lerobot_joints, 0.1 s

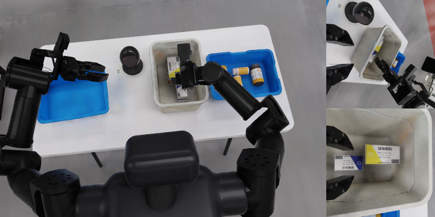R joints -44 -29 48 -86 -110 51 -72, 517 -134 129, 36 0 -93, -1 -100 0, 56. L joints -39 44 -22 -94 21 53 -77, 503 180 297, 9 -81 -58, -90 -32 31, 39. Camera -43 -14 1296, 35 -2 -94, -10 -100 -2
{"right_j1.pos": -44.0, "right_j2.pos": -29.4, "right_j3.pos": 47.6, "right_j4.pos": -85.7, "right_j5.pos": -109.6, "right_j6.pos": 50.7, "right_j7.pos": -71.6, "right_grip.pos": 54, "left_j1.pos": -38.5, "left_j2.pos": 44.0, "left_j3.pos": -21.6, "left_j4.pos": -93.7, "left_j5.pos": 21.0, "left_j6.pos": 52.7, "left_j7.pos": -76.8, "left_grip.pos": 38}

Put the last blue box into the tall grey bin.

{"right_j1.pos": -40.8, "right_j2.pos": -33.6, "right_j3.pos": 44.6, "right_j4.pos": -100.6, "right_j5.pos": -107.2, "right_j6.pos": 46.3, "right_j7.pos": -75.1, "right_grip.pos": 55, "left_j1.pos": -38.5, "left_j2.pos": 44.0, "left_j3.pos": -21.6, "left_j4.pos": -93.7, "left_j5.pos": 21.0, "left_j6.pos": 52.7, "left_j7.pos": -76.8, "left_grip.pos": 38}
